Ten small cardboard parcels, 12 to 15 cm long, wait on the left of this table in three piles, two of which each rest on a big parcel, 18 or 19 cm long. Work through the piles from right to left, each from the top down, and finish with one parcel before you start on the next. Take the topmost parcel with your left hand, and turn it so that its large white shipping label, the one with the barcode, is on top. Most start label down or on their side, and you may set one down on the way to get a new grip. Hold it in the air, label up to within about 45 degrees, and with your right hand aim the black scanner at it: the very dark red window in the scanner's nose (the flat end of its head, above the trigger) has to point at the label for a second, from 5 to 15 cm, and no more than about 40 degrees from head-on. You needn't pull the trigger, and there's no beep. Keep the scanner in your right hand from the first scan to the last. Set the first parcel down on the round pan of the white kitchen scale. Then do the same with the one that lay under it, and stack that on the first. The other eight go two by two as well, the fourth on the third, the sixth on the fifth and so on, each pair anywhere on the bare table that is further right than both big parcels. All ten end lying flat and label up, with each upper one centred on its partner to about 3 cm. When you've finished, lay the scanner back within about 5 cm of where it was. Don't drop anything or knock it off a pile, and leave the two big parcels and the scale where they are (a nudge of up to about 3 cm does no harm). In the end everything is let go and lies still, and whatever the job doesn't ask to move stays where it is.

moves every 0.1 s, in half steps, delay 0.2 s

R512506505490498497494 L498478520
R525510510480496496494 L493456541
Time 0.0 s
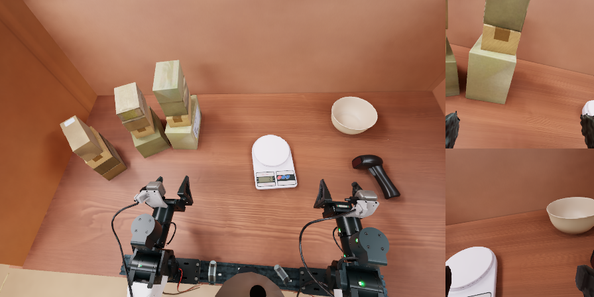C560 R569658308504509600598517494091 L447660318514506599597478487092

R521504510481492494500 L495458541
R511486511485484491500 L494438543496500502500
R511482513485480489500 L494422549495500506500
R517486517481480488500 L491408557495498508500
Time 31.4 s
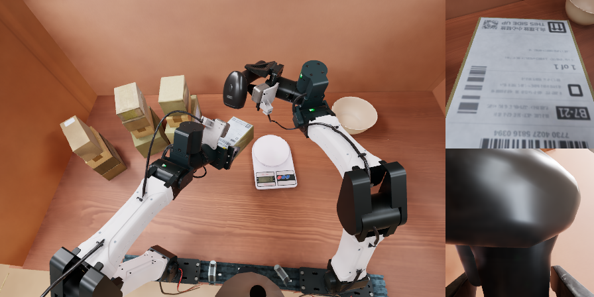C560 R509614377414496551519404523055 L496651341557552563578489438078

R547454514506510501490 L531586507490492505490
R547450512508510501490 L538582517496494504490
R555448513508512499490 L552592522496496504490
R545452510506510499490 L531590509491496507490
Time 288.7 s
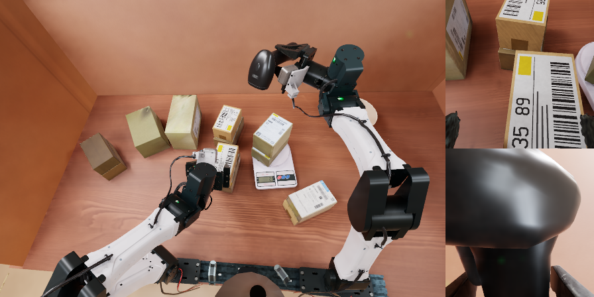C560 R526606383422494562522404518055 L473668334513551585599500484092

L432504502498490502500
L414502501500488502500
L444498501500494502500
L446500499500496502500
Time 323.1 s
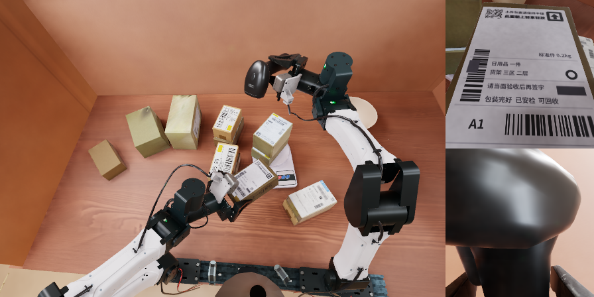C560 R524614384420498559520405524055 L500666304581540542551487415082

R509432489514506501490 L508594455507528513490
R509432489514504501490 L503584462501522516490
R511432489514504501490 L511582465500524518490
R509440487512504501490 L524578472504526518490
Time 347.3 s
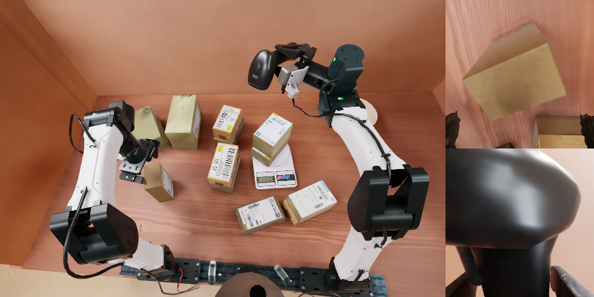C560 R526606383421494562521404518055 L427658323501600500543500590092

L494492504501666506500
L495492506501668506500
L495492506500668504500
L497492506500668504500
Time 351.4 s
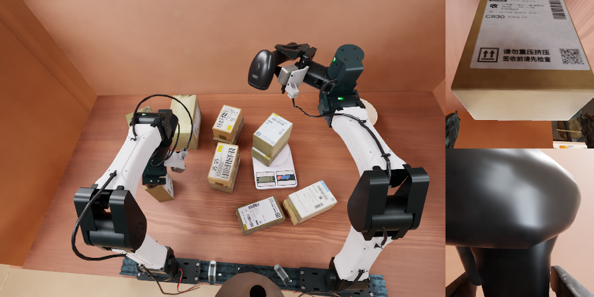C560 R526606383421494562521404518055 L423664322454588489521499402092

hold
hold
hold
L500504500
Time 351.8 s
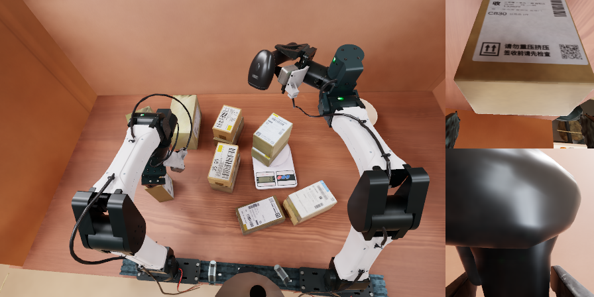C560 R526606383421494562521404518055 L423663322454588490521500402092

L500506500
L500510500
L500512498
L500514498
L500514498
L500516498
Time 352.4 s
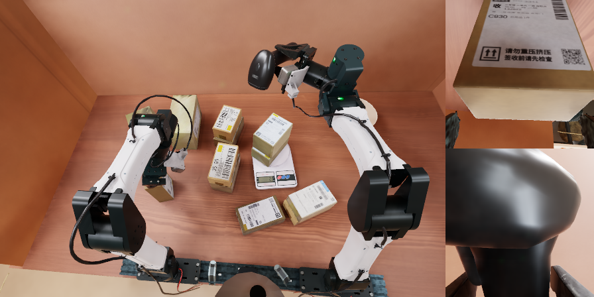C560 R526606383421494562521404518055 L423665322454588490521500402092

L500516498
L500510498
L500506500
hold
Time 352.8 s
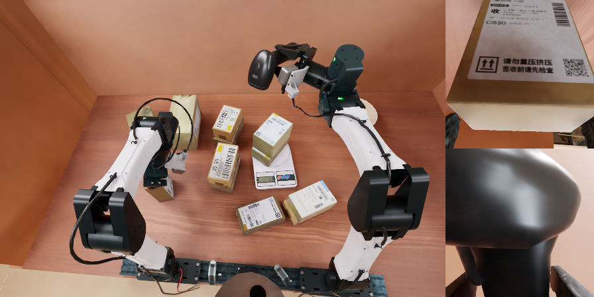C560 R526606383421494562521404518055 L423667322454588490521500402092

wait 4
L500518498
L500534500
L500544496
L500546496
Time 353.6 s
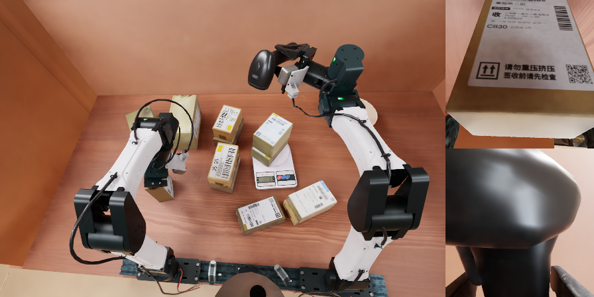C560 R526606383421494562521404518055 L423670323454588491521501402092

L500546496
L500548496
L500536496
L499522494494500501500
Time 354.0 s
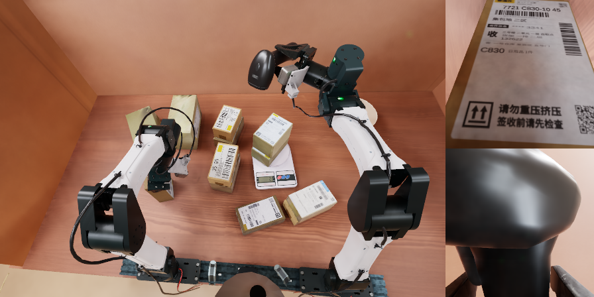C560 R526606383421494562521404518055 L423677323454589492521502402092

L500512498
L500510500
L500508500496500500475
L500508500496500500475
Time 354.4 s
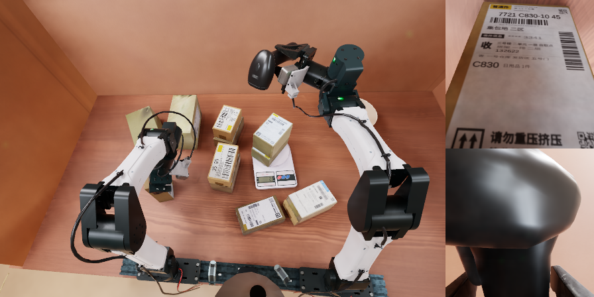C560 R526606383421494562521404518055 L423678322454589492521502402087

L500508500496500500484
L500508500496500500484
L500508500496500500484
L500478500
L500448500
L500446504
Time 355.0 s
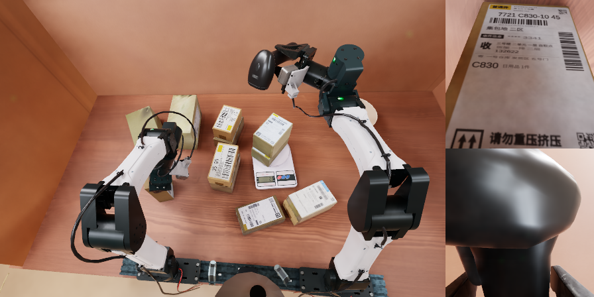C560 R526606383421494562521404518055 L423678322454588491521501402083

L506450520519494488490
L510458519530488479490
L520458518535482469490
L524454518541478464490
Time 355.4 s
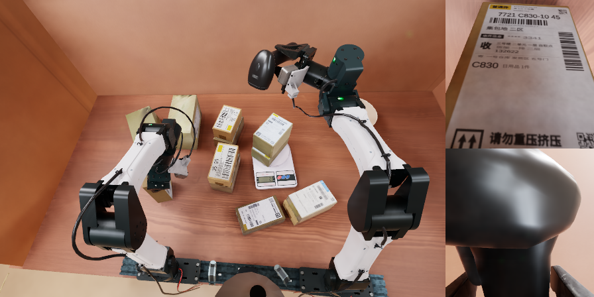C560 R526606383421494562521404518055 L424674322458590490522499403083

L532456521541476460490
L540458523539474459490
L544458520536474457490
L548454524536472455490
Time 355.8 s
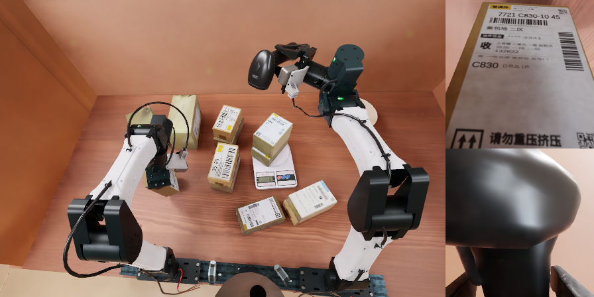C560 R526606383421494562521404518055 L427671323472596499532509406083

R492502497500498500490 L550446526536472455490
R483504493500496500490 L552440526536472453490
R473506490500494500490 L555432527536470453490
R465508487500492500490 L557424527536470451490
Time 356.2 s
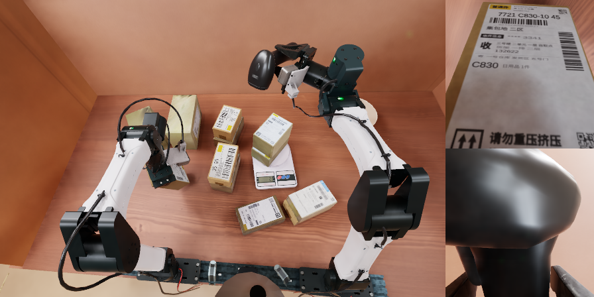C560 R525605383421494561521404518055 L435669326491599509547512413083

R454514482498490500490 L563418527536470451490
R452514480498490500490 L566414526536470449490
R452514478500488500490 L572414522536472449490
R452510476500488500490 L580414519536472449490
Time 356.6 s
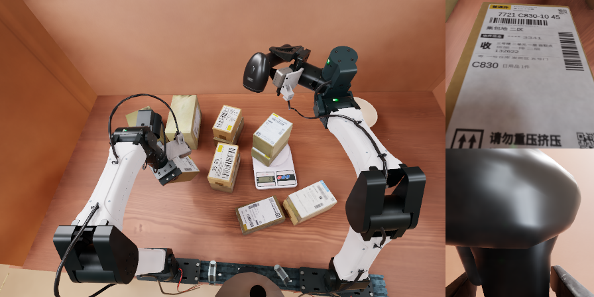C560 R520607381419494558521404519055 L441664328506598519560512421083

R450510476500488500490 L589420512534474447490
R448510474500488500490 L598432502527476445490
R450508474500488500490 L604454493521478444490
R452510476500488500490 L603466489517480446490
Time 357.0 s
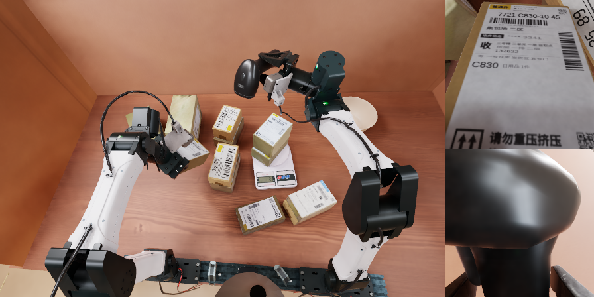C560 R512609378416494553520404520055 L452655332522590538572511432083

R466508481500492500490 L577472487510484457490
R470508482498492500490 L567476486509486459490
R473510484498494500490 L562476493511488463490
R471508484500494500490 L561478489511492465490
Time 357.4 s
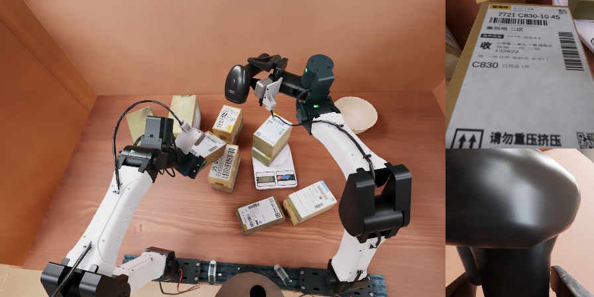C560 R506610376413494549519404520055 L466655333536580548579501439083

R473508486500494500490 L553476487509494469490
R475506488500494500490 L543470490508496473490
R479508490 L536464493508496475490
R479510492498496500490 L530460495508498479490
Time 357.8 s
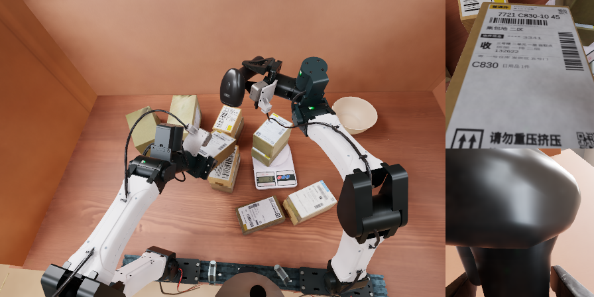C560 R502610374412493547518404521055 L474656332542574552581494442083

R481510492 L528460496508500481490
R481512494498496500490 L528460496508502481490
R483512493 L528460496510502481490
R483512493498496500490 L528462496509502483490
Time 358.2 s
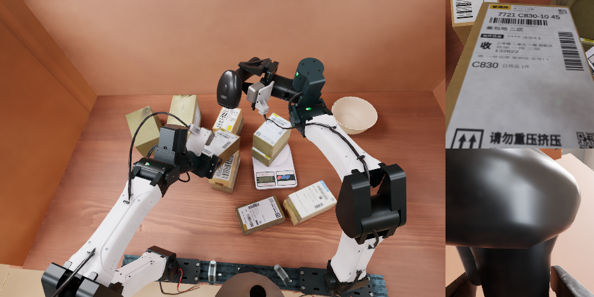C560 R500610373411493545518404521055 L476655333545572553582491444083

R486514495 L521464492509502485490
R490512497 L515464493509504487490
R492514499 L511466493507504489490
R492514499 L511464493507504489490
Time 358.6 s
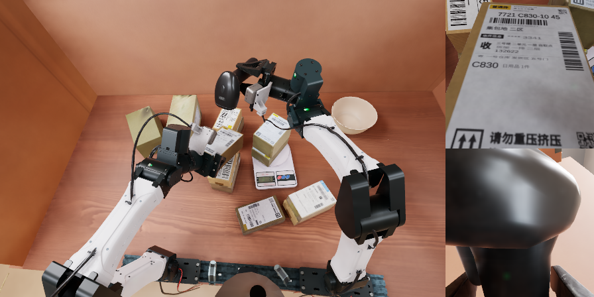C560 R499610372411493545518404520055 L479655333546570554582489444083

R492514499 L511464493509504489490
R492514499 L511464493509504491490
R494512501 L510468495507504491490
R496510502 L506478497506502496490
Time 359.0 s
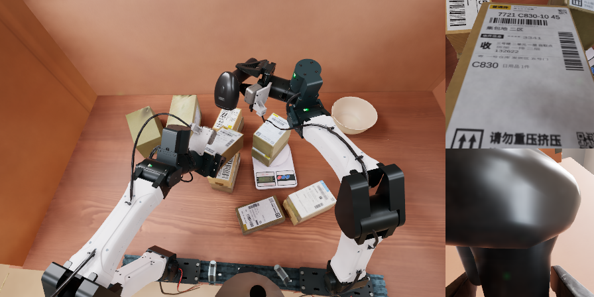C560 R498610372411493544518404520055 L479653333548568555582488444083

R500506502 L504486500
L502490502
L500490504
L500494504
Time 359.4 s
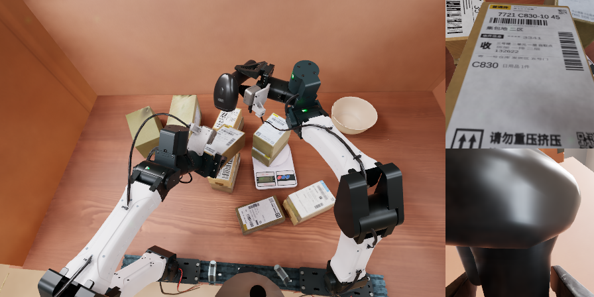C560 R498612372410494544517404521055 L480652332550567555581487443083

L500494502
L500494502
L500494502
L498494504
L498494504
L498494504
L498496502
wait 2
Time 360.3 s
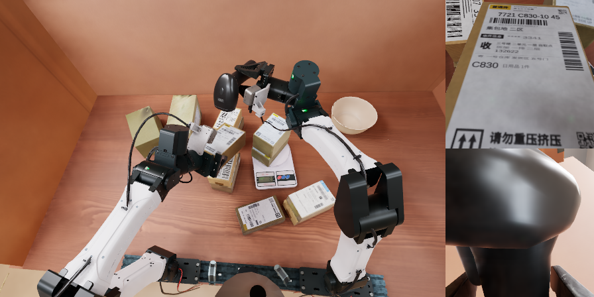C560 R498612372410494544517404522055 L480651332550566556581487443083

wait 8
R523494510 L516508475502512496490
R546488524 L530518451505522494490
R546486522 L531526445503524494490
R546488518492506499490 L538542430498528496490
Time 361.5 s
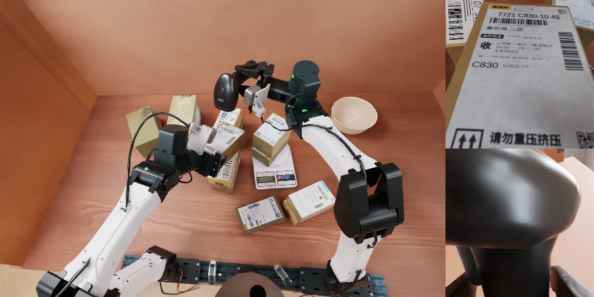C560 R499612373410494543517404522055 L482648331553562558579488440083

R537488505486512499490 L544548426498532498490
R532482497484516501490 L549548416500536498490
R528468494494512501490 L535540437500528498490
R541468484492518501490 L537546441500528498490
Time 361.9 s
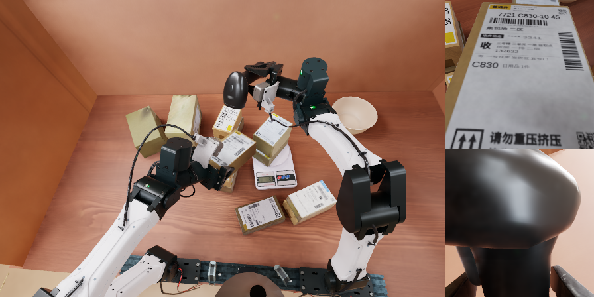C560 R506617376412501548517407533055 L489650319564558551569488428083

R554472477490520501490 L545556440502530498490
R562476475488524501490 L552566429500534500490
R564478474486524501490 L548574428500534502490
R562484473484524501490 L544578428502534502490
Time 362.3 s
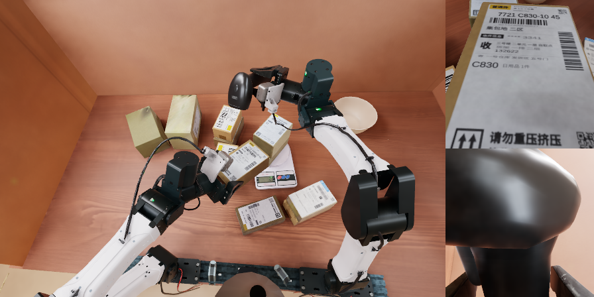C560 R511618375416505554519410539055 L496653312572553546559490420083

R560488471484524501490 L542584428504534502490
R546480476492518501490 L527572443500526504490
R550482474490518501490 L519580444503526506490
R558488469486520499490 L519586444506530503490
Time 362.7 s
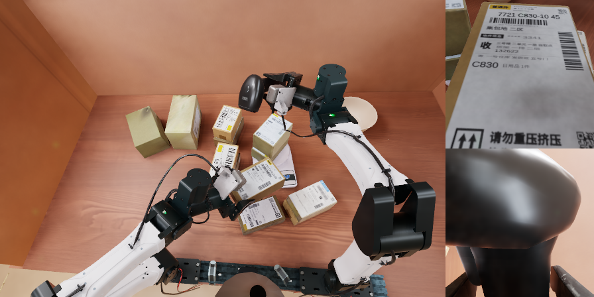C560 R520621372422512562524415547055 L504660303580548536545493411083

R561492465484522499490 L517596440506534505490
R563488464488522499490 L508612453499526510490
R563490462488522499490 L499624466497520510490
R567496460486522499490 L492632473493514513490
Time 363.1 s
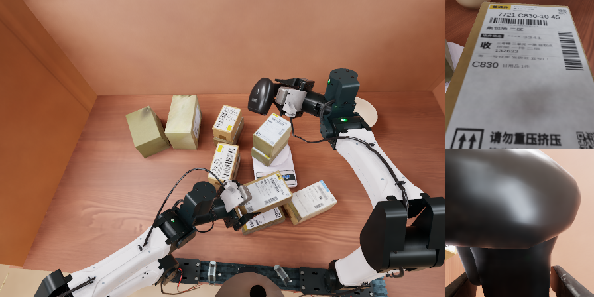C560 R530625368430522568529421555055 L508669298586542530533500406083

R546488470492516499490 L485608471491512513490
R549492468492516501490 L484576473489510513490
R559500461488518499490 L488544477493508509490
R567504458484520499490 L490536479495506506490
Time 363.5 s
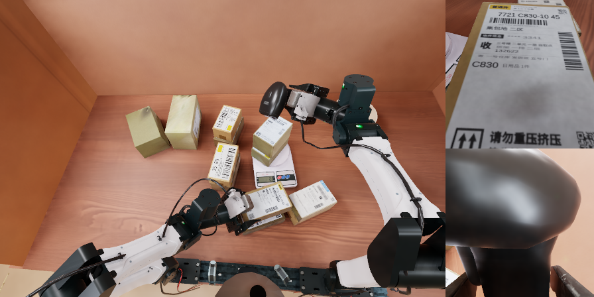C560 R538628363437529572534427559055 L508680297586544526530500404083

R561498463488518499490 L488536481495506506490
R549494468494514499490 L486538481493506509490
R542494470494512499490 L489534483493504509490
R534494473496510498490 L495518488496504504490
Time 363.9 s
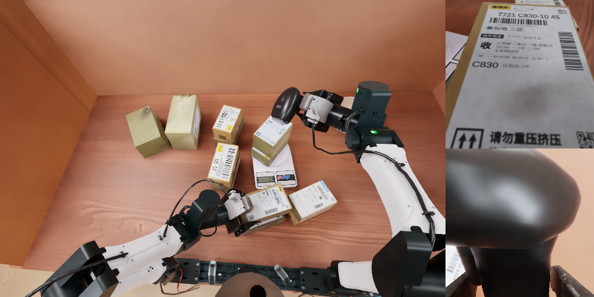C560 R547631359444536574540433562055 L508682295586545525528499404083

R524490478500506498490 L496510494
R520488478500504498490 L498506496
R518488478498504498490
R516486479500504498490
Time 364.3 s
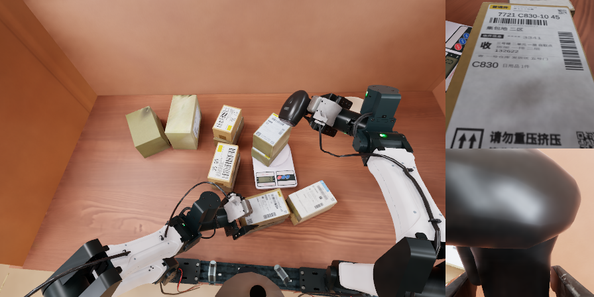C560 R552633358447539575543436564055 L507684294585547523527498404083

R516482481502504498490
R516482479502504498490
R516486479500504498490
R510486481
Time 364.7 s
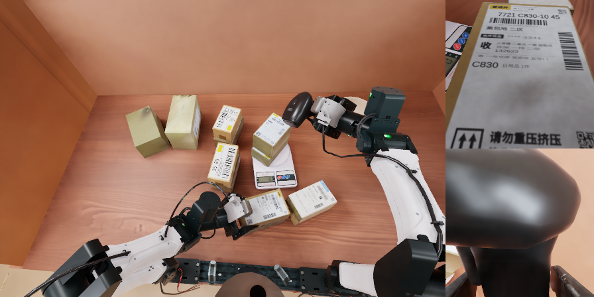C560 R555634356450542576545438564055 L507684294585547523527498404083

R507484483
R503482486
R503482486
R501482486
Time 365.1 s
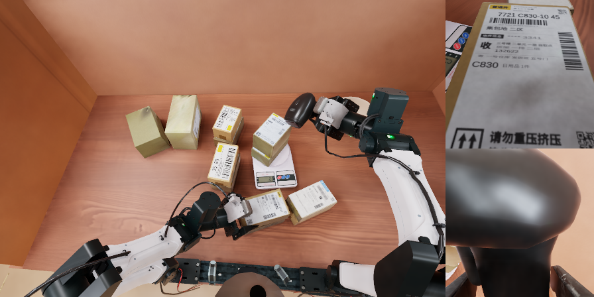C560 R556634356451543576546439565055 L507684294585547523527498404083

R501482486
R499484488
R499490492
R500498496
hold
